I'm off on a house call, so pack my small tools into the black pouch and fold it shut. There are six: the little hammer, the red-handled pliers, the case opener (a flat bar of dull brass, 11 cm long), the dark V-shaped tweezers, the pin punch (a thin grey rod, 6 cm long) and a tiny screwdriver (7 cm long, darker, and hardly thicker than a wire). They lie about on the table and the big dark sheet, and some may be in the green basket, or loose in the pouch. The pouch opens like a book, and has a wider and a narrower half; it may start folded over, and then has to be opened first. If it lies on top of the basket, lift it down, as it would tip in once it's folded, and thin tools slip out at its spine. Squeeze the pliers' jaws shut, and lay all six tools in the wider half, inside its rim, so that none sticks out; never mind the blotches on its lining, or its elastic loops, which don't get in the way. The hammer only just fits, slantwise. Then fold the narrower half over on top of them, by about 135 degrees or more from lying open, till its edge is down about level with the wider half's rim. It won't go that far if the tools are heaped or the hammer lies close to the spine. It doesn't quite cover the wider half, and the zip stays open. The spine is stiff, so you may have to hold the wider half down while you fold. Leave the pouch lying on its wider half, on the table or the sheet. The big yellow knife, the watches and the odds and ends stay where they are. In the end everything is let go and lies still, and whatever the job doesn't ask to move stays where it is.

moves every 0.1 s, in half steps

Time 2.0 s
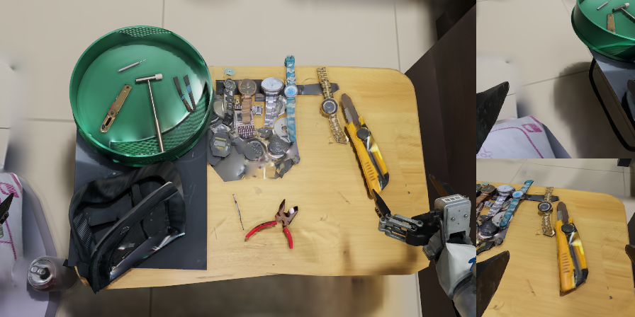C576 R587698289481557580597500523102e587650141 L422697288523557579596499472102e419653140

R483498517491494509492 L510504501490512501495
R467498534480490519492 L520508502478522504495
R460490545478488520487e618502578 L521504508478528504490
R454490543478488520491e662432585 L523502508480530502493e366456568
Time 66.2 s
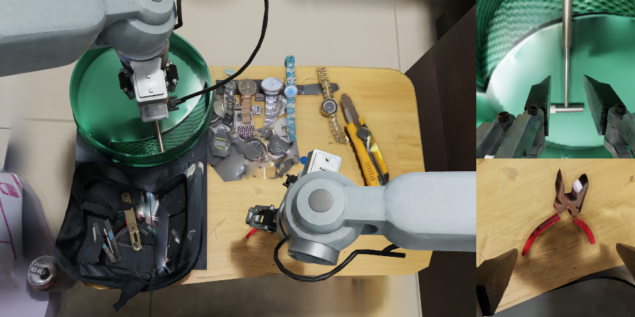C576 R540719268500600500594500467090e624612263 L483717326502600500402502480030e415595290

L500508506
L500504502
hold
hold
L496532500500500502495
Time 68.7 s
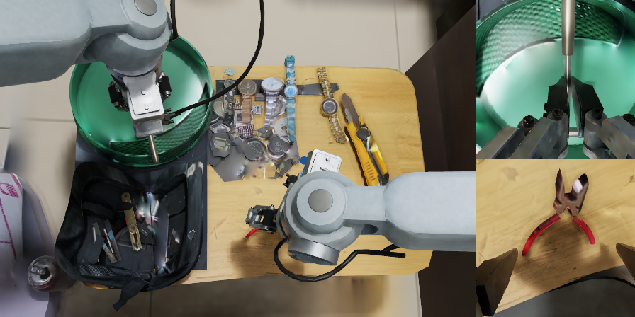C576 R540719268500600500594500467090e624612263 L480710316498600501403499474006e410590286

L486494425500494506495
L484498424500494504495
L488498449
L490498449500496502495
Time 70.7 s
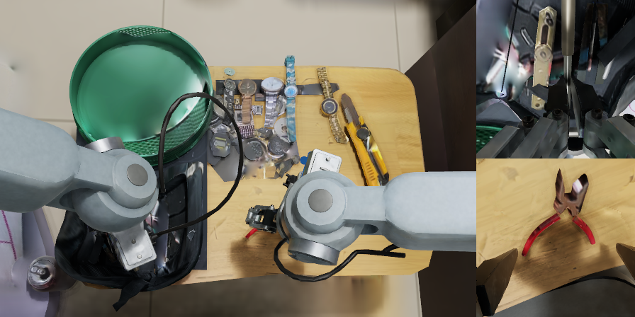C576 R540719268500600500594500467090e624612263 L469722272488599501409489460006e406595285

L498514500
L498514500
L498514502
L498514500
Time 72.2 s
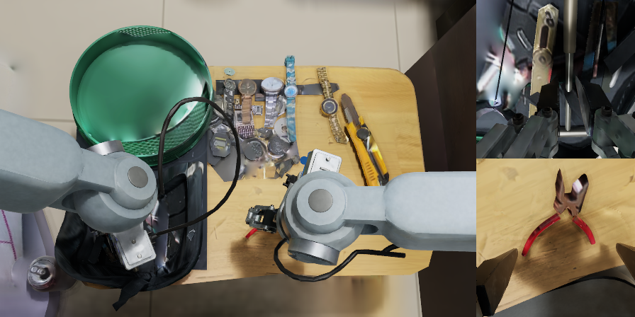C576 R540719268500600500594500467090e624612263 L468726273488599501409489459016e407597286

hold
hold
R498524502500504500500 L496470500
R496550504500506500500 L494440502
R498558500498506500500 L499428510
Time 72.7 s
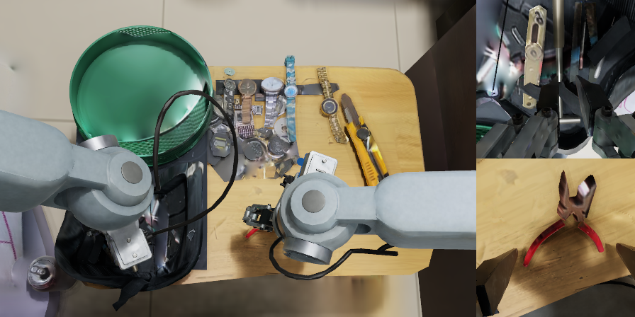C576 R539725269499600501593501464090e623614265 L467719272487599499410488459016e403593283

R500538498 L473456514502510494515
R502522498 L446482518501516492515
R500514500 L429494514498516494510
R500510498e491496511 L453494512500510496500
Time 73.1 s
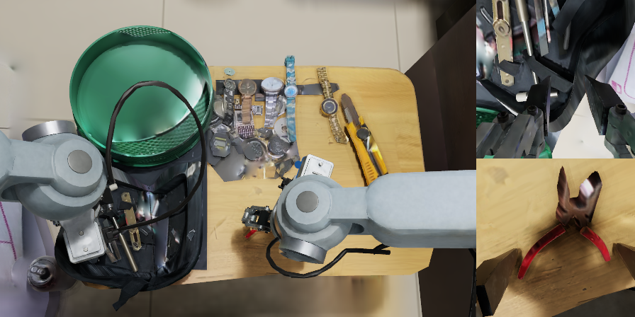C576 R539729269499600500593501463090e622617266 L456716275492600500405492469030e390587271

R500506500e491492511 L453496510500508498513
R502504502 L443500515500514496513
R500504502 L430502517500512494509
R500504500 L451500514500508496500
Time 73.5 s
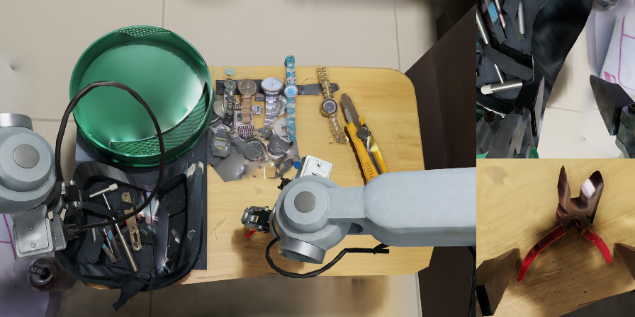C576 R539730269500600500593501463090e621616267 L445716277495600500403495478043e380586259

R500502500500500500486 L449500514500508496512
R500502500500500500486 L440500519500514496512
R500500500500500500490 L428500520500512496508
L450498518502508496500
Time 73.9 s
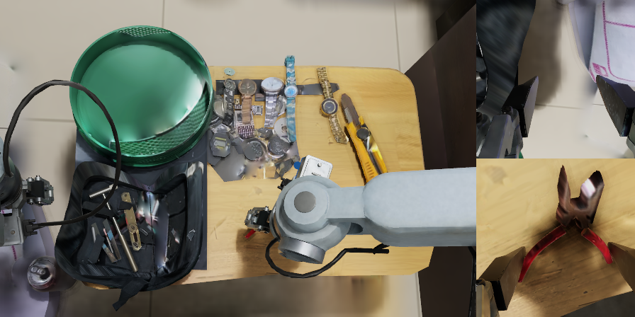C576 R539730269500600500593501463077e621616267 L433716279497600500401497488054e372588245

R500500500500500500481 L451500516500506496513
R500498500500500500481 L440500517500512494513
R500496500500500500487 L428502522500512494509
R498496500 L450500518500506496500
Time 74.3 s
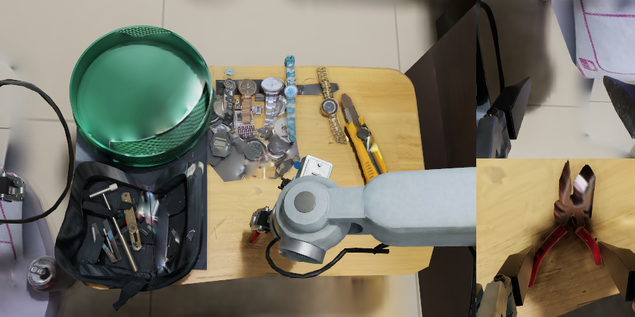C576 R539730269500600500593500463060e621616267 L421717281501600499400501497066e366593232

R498496500500500500460 L479498514
R498496500500500500460 L497496508
R500498500500500500460 L500496504
R500500500500500500460 L500498504
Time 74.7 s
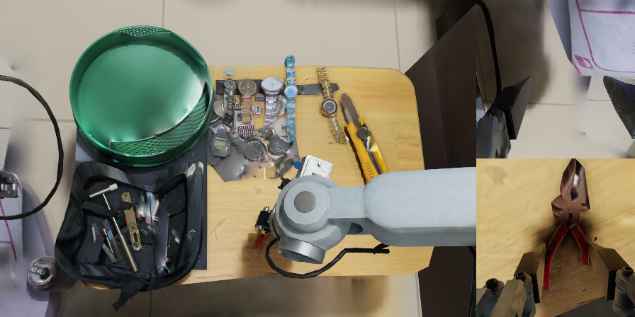C576 R539730269500600500593500463040e621615267 L419717282501600499400501497066e365594230

R500500500500500500460 L500498504
R500500500500500500460 L502498504
R500470500500498500490 L502498504
R500440500500494502490
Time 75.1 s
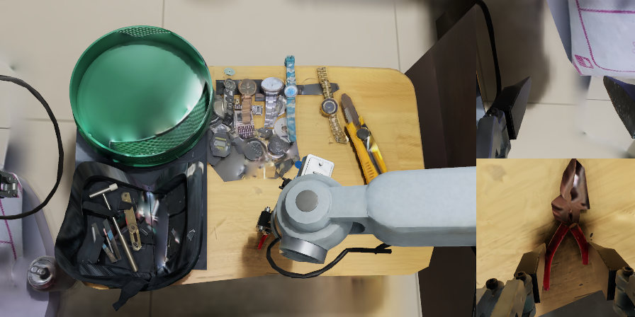C576 R540726268500600499593500464040e621614266 L419717282501600500400501497066e365593230

R496448504502494502490 Le505482508
R494448504502494502490 Le507476513
R490436499500490502490
R487428507502488504490
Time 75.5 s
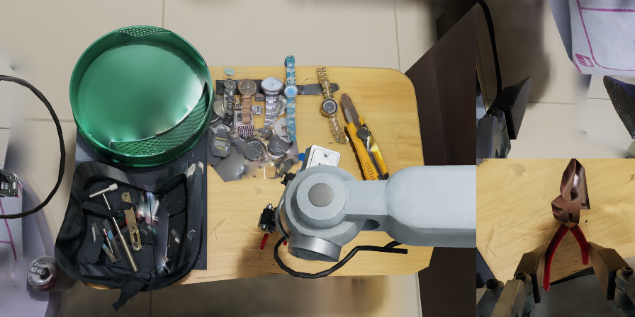C576 R538714268499600499595501470040e623609264 L419716283501600500400501497066e366591232

R465444505504488504490e493498509
R446458504504488502490e475532532 Le509474513
R434468495500486504490 Le511470515
R430484496500488504490
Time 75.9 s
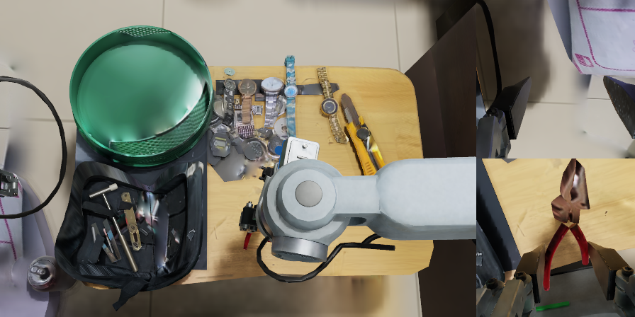C576 R528706268497600500598503479040e619613270 L419716283501600500400501497066e367588233

R426496498502488504490
R428500496500488504490
R430500496500488502490 Le513472515
R428500498500490502490 Le515468517
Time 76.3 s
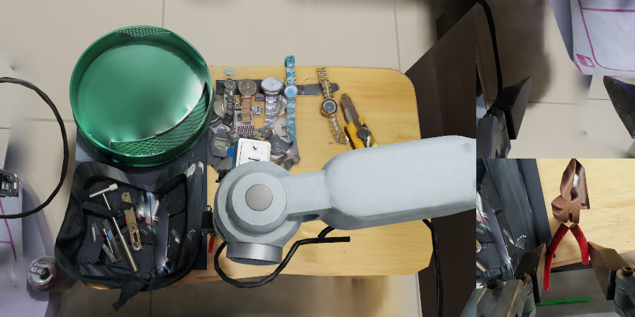C576 R513706267495600500599505487040e605619281 L419717283501600500400501497066e368586234

R428500498502488502490 L496500500
R428500498502488504490
R428500498500490504490
R428500500500490502490 Le513474515
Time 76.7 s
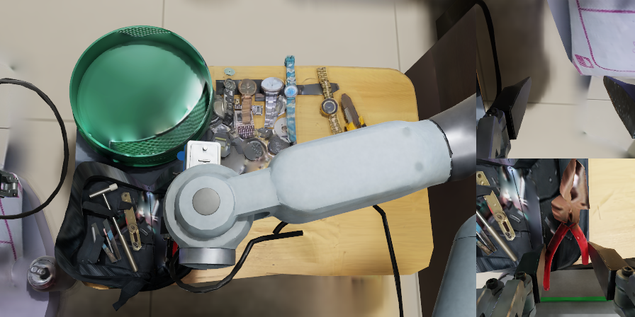C576 R498706267492600500600508496040e591622289 L419717282501600500400501497066e368585235

R428502500502490502490 Le515470517
R428502498502488502490
R428500498502488502490
R428500500500490502490
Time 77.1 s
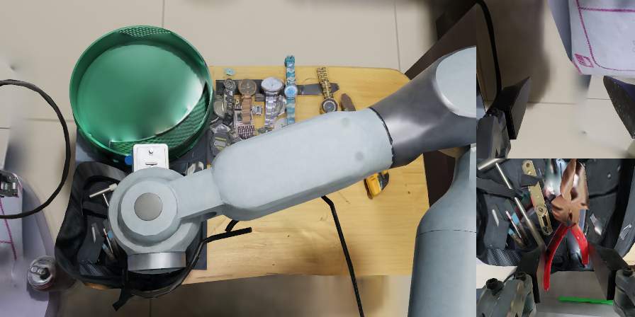C576 R483706266491600500599509505040e575624294 L419717283501600500400501497066e370582237

R428502500500490502490 Le513476513
R428502500502490502490 Le517472515
R434520499502488504490
R442538501502488504490
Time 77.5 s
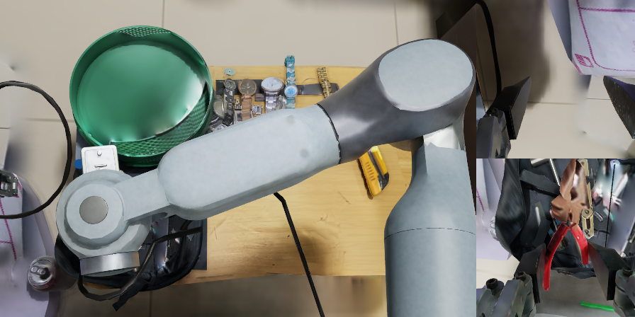C576 R469708266488599500598512513040e563626296 L419717283501600500400501497066e371579239

R456546501500490500490e452500504
R474528500e468488503
R492528505502498500490 Le515478513
R496532504502498500490 Le515476515
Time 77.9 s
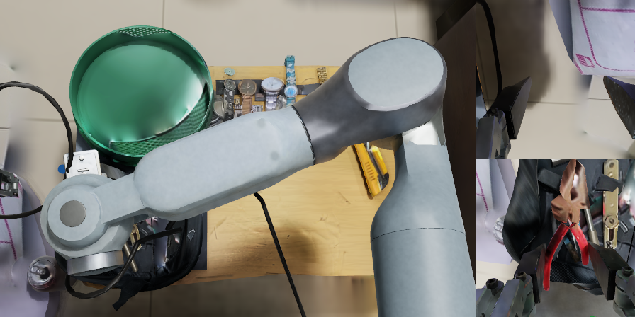C576 R464715266487599500598512517040e557626297 L419717283501600500400501497066e373578240

R500534498500496500490
R498528500
R500524500
R500520502
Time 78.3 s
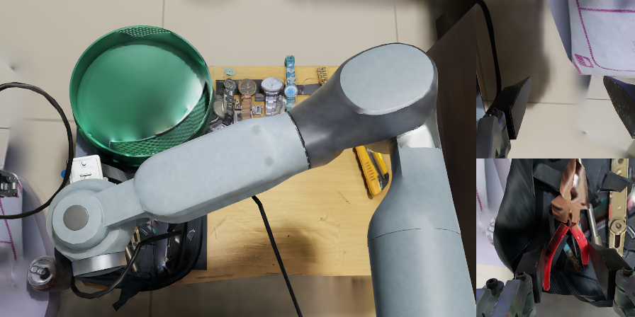C576 R464720265487599500597513519040e557628296 L419717283501600500400501497066e373577240

R498516500500498500490 Le513480511
R498514500 Le513480513
R498514500
R498514500500498500490
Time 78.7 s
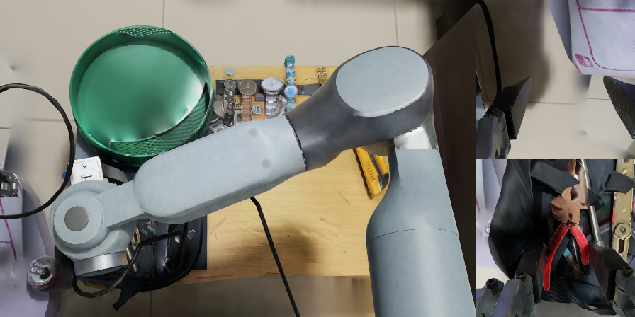C576 R463722266487599500597513519040e556630296 L419717283501600500400501497066e375575242

R498510500
R500506500
hold
hold
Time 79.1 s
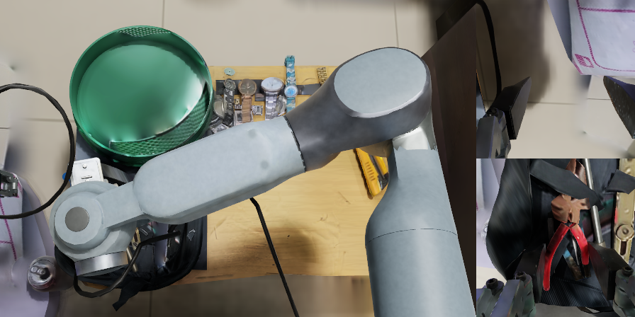C576 R463724265487599500597513520040e556630296 L419717283501600500400501497066e375575242

hold
hold
R500500500500500500514
R500500500500500500507
R500500500500500500505
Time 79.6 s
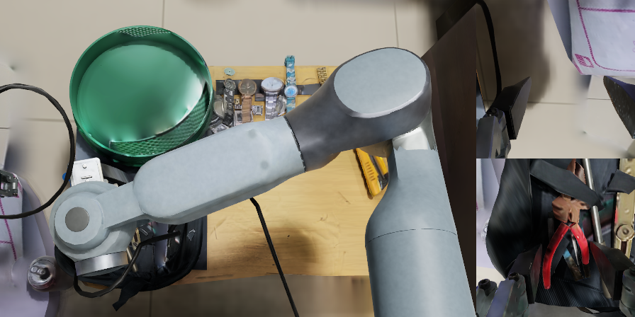C576 R463724265487599500597513520047e556630296 L419717283501600500400501497066e375574242

hold
hold
hold
R502472500502490504500
R504442500503480510500
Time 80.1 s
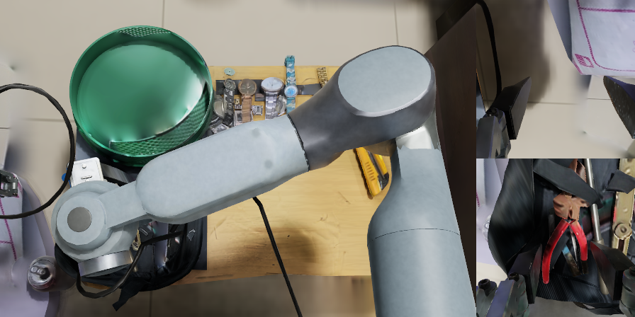C576 R464721265485599500596515525047e558629296 L419717283501600500400501497066e374575241

R510430505505472516500 L527498490501504486500
R516434503505468518500 L556496482500508470500
R532448505507468517493 L566496475499510464500
R544456505509468517493 L564496479501508464500e483516467
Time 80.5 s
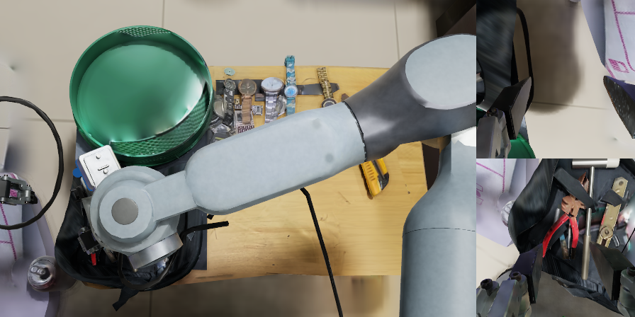C576 R468709267473596499585525547043e573620295 L431716279522597499403522503066e370580234

R558474507509470517492 L564496479501508464500e492508479
R564488507509470517495e607452468 L558498477501508466500
R566496503509470517494e603448460 L556502478499508468500
R570498508511470515500 L556506480498508470500e495520508
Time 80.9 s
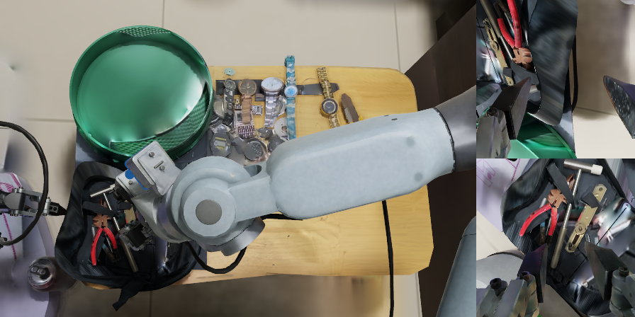C576 R479706269460592498567531567036e595612288 L444715275546589498412546509066e367585230

R570502504509472515494 L543524489499502484500e509504541
R566500503511472517495e593460437 L527540490
R566500503511474517500e581450434 L525546490
R570502506513474513500 L525546492
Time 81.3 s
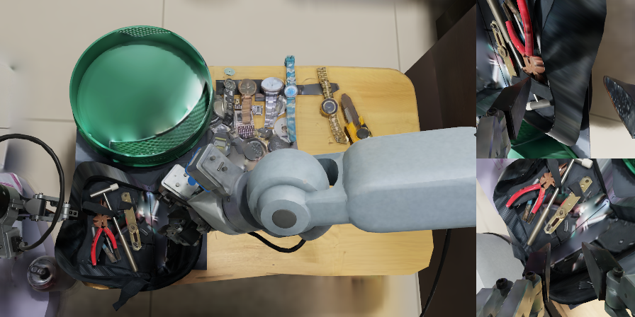C576 R492706271449586496546531583031e614606274 L451723274550587498414550509066e369587238

R568502507515474515500 L514528495e513508539
R566500507515474517500 L504510494e509498519
R566502507515476517500e554466424 L500502500500502500484
R563502511515478517500e544466427 L498502498500500500484
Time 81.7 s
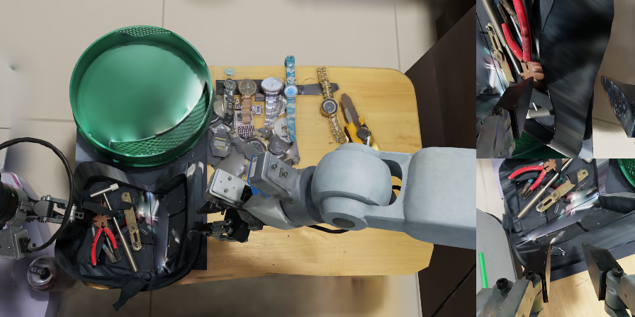C576 R504706272438579494524525594031e628603257 L452725274550587497414550510058e371587243

R569506514517478515500 L498502498500500500469
R565506517519480518500 L498502498500500500477
R539506511509490509500 L500500498500500500486
R529518510509492507500 L500500498500500500460
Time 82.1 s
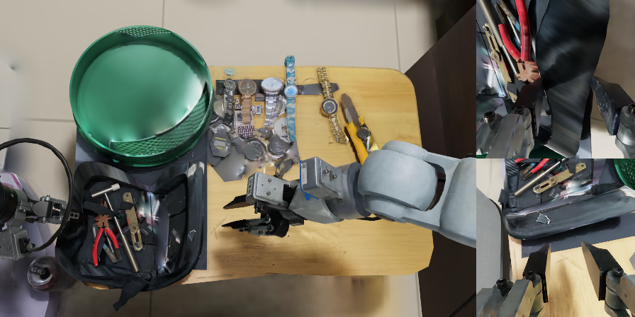C576 R514707274432573494509516598031e634602245 L452725274550587497414550509042e370588243

R526522506515486513500 L500500498500500500460
R530530504511488511500 L500500498500500500460
R516528503507490509500 Le505494508
R506524502507494507500 Le505494508
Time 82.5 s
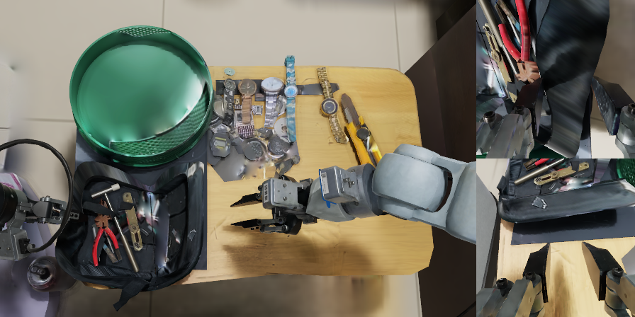C576 R518712275427568494499508600031e635604244 L452725274550587498414550509042e371587243

R502522500506494504500
R500516498504496504500
R500514502504496504500
R500514500504496504500
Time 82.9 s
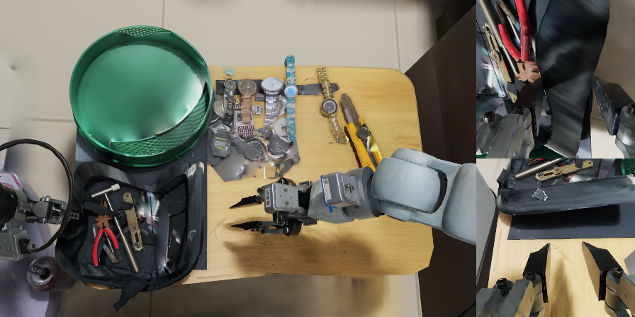C576 R518715275425565493495504600031e634606246 L452725274550587498414550509042e371587243

R500514502506496502500
R500514500504496502500
R498508500
hold
